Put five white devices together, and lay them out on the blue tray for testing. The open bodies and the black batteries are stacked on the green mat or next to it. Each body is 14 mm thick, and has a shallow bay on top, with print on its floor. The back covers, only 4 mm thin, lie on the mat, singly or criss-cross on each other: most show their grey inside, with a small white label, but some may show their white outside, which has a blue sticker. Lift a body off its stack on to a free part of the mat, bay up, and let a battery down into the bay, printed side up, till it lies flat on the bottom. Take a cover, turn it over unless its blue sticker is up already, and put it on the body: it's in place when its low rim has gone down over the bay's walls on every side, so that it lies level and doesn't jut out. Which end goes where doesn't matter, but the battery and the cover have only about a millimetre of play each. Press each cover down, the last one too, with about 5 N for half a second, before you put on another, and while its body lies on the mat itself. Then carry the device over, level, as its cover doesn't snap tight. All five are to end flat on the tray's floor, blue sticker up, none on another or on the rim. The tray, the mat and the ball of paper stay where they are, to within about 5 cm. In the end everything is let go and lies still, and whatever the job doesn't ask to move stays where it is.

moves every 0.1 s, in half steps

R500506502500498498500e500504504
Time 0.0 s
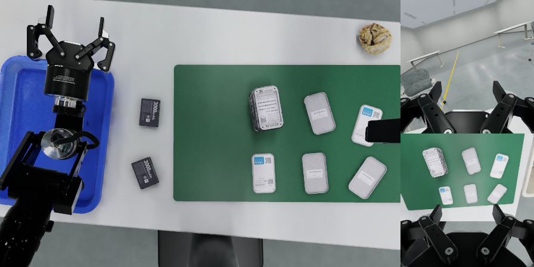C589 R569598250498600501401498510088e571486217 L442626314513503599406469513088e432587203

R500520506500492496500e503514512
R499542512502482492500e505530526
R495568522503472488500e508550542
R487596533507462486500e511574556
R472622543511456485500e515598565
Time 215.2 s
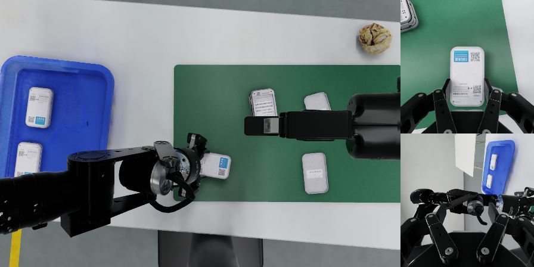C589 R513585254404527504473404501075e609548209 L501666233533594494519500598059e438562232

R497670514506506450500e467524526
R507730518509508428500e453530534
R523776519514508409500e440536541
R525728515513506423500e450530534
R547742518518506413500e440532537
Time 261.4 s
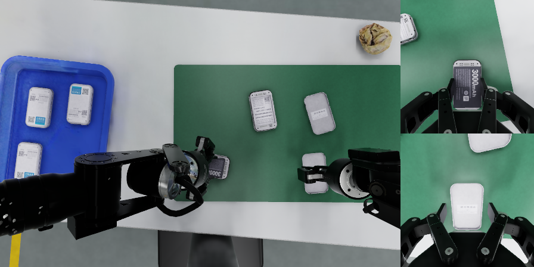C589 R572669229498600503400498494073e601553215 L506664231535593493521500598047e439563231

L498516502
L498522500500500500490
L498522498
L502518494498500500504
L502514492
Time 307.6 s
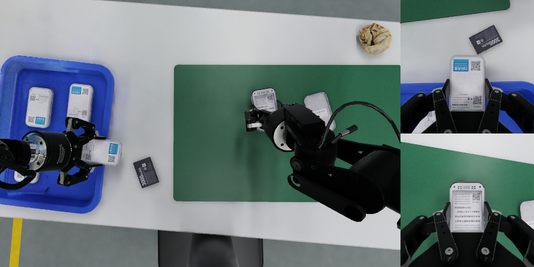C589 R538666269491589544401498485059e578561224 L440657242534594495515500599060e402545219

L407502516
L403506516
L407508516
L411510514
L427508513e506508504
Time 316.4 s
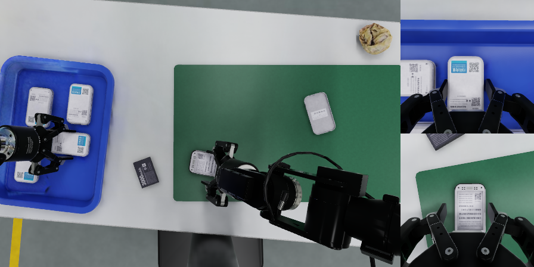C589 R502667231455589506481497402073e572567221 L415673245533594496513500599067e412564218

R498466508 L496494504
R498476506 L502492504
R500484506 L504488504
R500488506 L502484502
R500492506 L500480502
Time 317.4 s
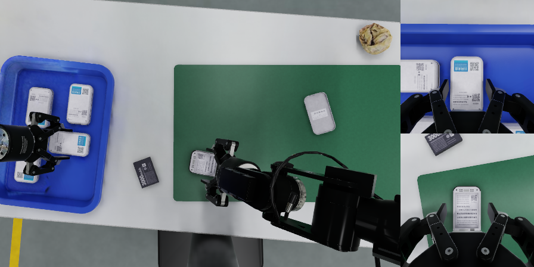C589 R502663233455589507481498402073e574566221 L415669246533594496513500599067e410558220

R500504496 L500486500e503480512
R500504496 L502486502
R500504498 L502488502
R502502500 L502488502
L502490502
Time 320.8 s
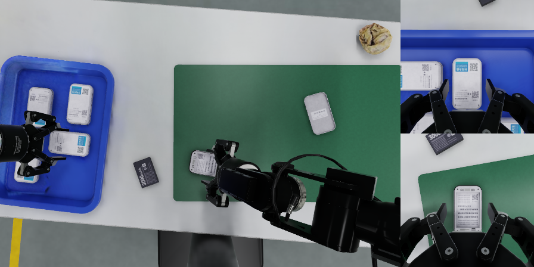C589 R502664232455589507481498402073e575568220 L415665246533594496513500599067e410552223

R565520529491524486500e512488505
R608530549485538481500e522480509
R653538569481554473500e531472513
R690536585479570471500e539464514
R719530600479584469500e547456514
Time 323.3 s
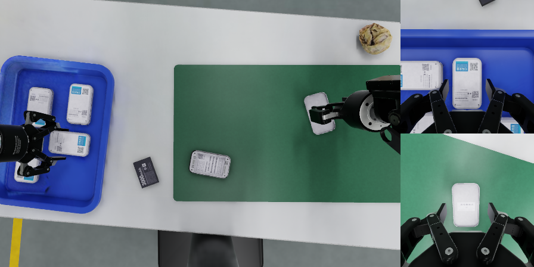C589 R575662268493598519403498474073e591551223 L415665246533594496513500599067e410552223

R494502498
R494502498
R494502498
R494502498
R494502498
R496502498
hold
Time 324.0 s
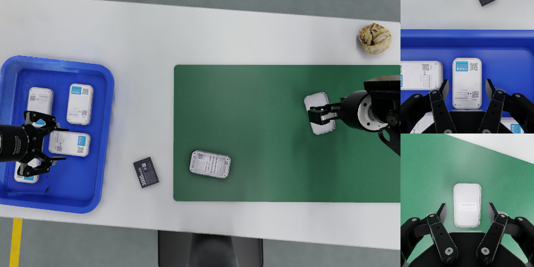C589 R574662268492598519404498473073e591551223 L415665246533594496513500599067e410552224

hold
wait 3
L524490489498514498500
L547478480498530498500
L571476469498546496500
L586478462498556496500
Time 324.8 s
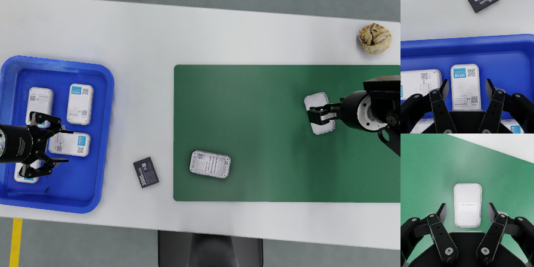C589 R574662268492598519404498473073e591552223 L418663245533594493519500598067e410550225

L598484458498564496500
L604488455498568496500
L608494453498570496500
L610496453496572496500
L610500451496574496500
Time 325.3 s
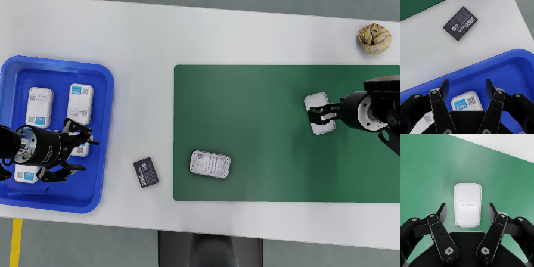C589 R574662268492598519404498473073e591552223 L431662239531593482548501588067e417545230

L610502451496574496500
L610506451498574496500
L610508451498574496500e577508527
L606512453498572496500e575514523
L598514458498566496500
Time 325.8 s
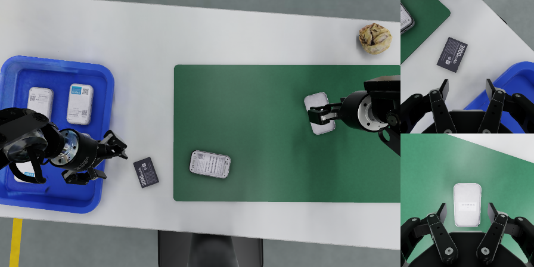C589 R574662268492598519404498474073e591552223 L447663232524592469577501563067e428546235

L588514464498558496500
L575516469498550496500
L563518475498542496500
L551518482500534498500
L541518482498528498500e524526497
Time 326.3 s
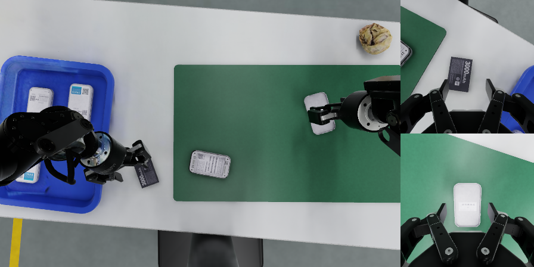C589 R574662268492598519404498473073e591552223 L457665229518592464590500544067e436549237

L535516482498522498500e516526495
L529516485498518498500
L525514487498516498500
L523514487500514498500
L522512489500512500500
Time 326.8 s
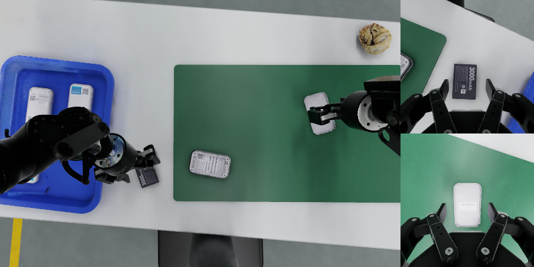C589 R574662268492598519404498473073e591552223 L461667227515591462593500536067e438551236

L516510489500510500500
L512506493500506500500e500512496
L508504496e496510496
L506504496
hold
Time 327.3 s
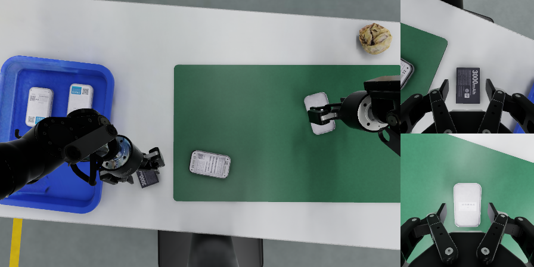C589 R574662268492598519404498473073e591552223 L463667226514591461595499533067e439553236

hold
hold
hold
hold
hold
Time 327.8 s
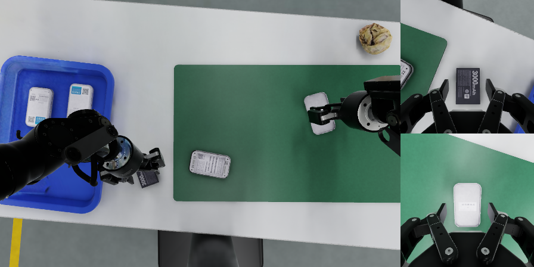C589 R574662268492598519404498473073e591552223 L463668226514591461595500533067e438553236

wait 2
L498516500
L498534500
L500536500
L502532496
L502522496
L502514496
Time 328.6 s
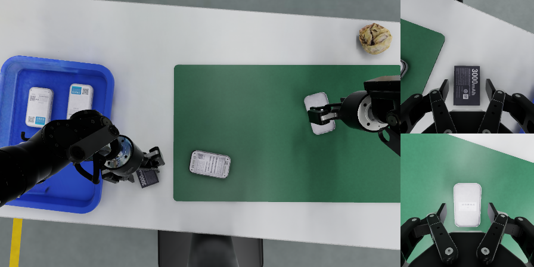C589 R574662268492598519404498473073e591552223 L462672226514591462594500533067e439557234

L504510496
L504506498
L504504498
hold
hold
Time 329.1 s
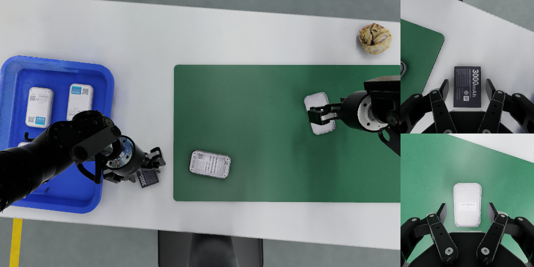C589 R574662268492598519404498473073e591552223 L463673226514591461594500533067e440559234

hold
L500498500500500500474
L498498500500500500474
L498498500500500500482
L498498500500500500493
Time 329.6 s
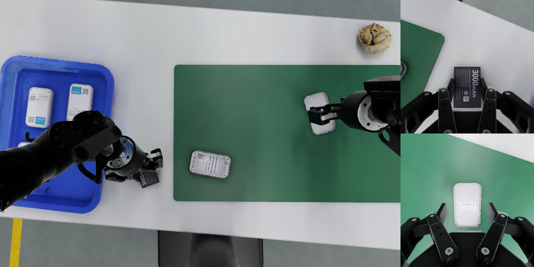C589 R574662268492598519404498473073e591552223 L463673226514591461595499533047e440559234

L498498500500500500493
L498498504500500500493
L498496506
L498494504
L498482504e482486503
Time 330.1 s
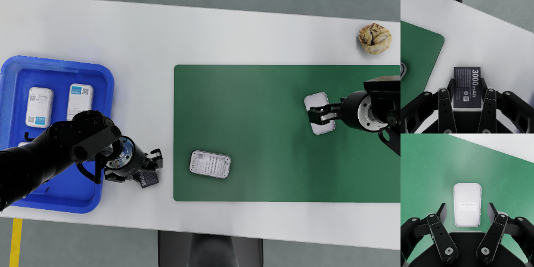C589 R574662268492598519404498473073e591552223 L463673226514591461595499532047e440558234

L500472502e478476507
L522470503500484500490
L546470508502470502490
L567472511502456502504
L583472512502446502500
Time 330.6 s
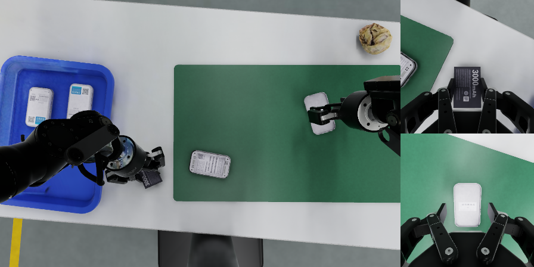C589 R574662268492598519404498473073e591552223 L466669227517591463591500541047e437555235

L589474512502440502500
L593474512502436504490
L595476512500434504490
L597476512500434504504
L597478512500434504500
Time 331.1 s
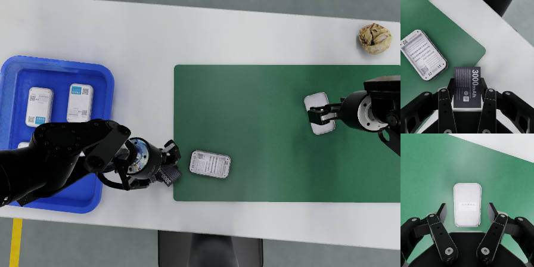C589 R574662268492598519404498473073e591552223 L479666228526592471575500566047e436553235

L599478514500432504500
L599480514500432504490
L599482514500432502490
L578486506500448502504
L574490503500452502500
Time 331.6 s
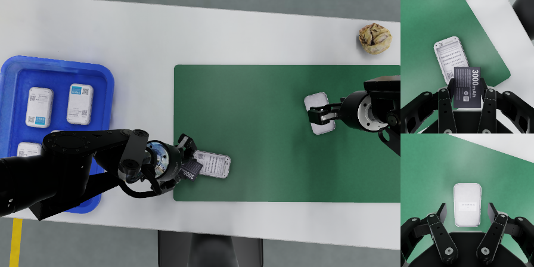C589 R574662268492598519404498473073e591552223 L492663231532593482551499586047e437554235

L568492501500456502500e499532486
L564494499500458502490e499536484
L552496498498466502490
L546500498498470502504
L540504498498474500500
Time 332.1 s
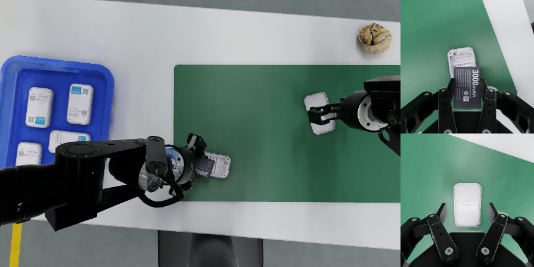C589 R574662268492598519404498473073e591552223 L499662232534593488535499594047e437557234

L536506496498478500500
L534508496498480500490
L532508499498480500490
L530510499500482500504
L530510499500482500500
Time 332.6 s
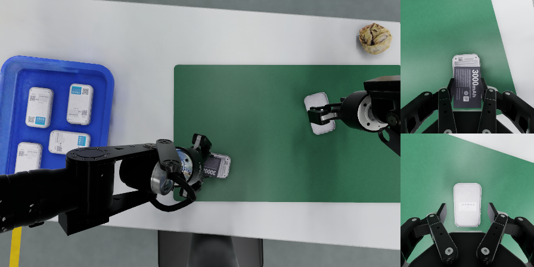C589 R574662268492598519404498473073e591552223 L503663232535593491526499597047e438560233

L524508497500486500500
L518506495498490500490
L514504495498494500490
L510504494498496500504
L510502494
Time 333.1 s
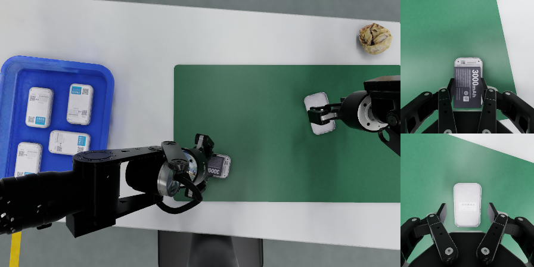C589 R574662268492598519404498473073e591552223 L505663233535594493521499598047e439562232

L508502494
L506502494498498500490
L504502496
L502502498500500500504
hold
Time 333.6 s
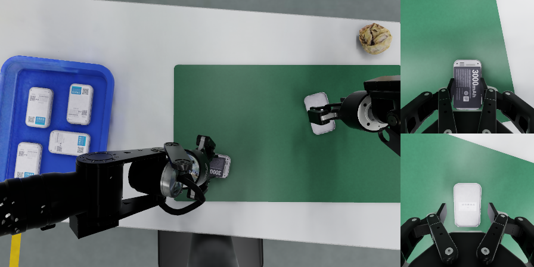C589 R574662268492598519404498473073e591552223 L506664232535594493520500598047e440562232

hold
L498500500500500500490
hold
L498508500500500500504
L498514500
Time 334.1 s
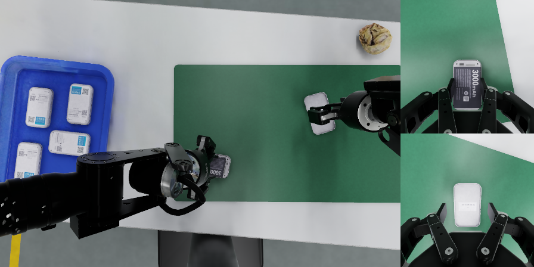C589 R574662268492598519404498473073e591552223 L506664232535594493520500598047e440563231

L498520500
L498520500500500498490
L498516498
L498512498500500500504
L498510498
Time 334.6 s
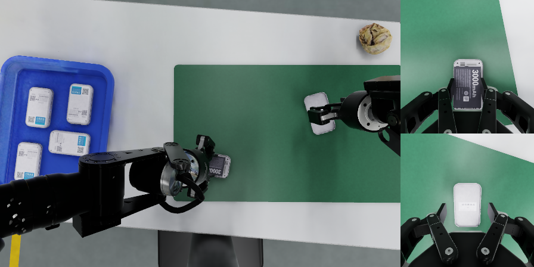C589 R574662268492598519404498473073e591552223 L506666232535593494519499598047e440564231

L498508498
L498506498500502500490
L498506498
L500504498500502500504
L500504498
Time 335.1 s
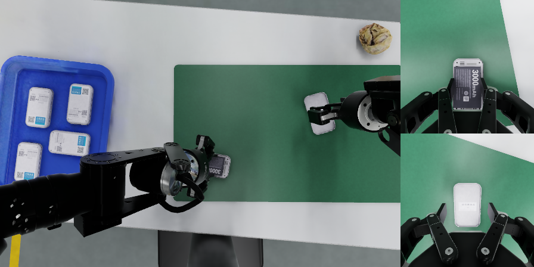C589 R574662268492598519404498473073e591552223 L506667232535593494520499598047e441565230

L500504498e494510492
L500504498500500500490e494510492
hold
L500502502500498500504
L498502504
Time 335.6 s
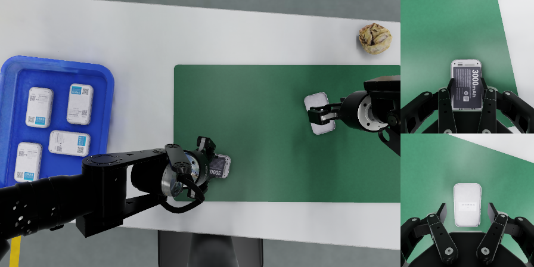C589 R574662268492598519404498473073e591552223 L507668231535593493521499598047e440566230

L496502504
L496502504500498500490
L498502504
L498502502500500500504
L500502502
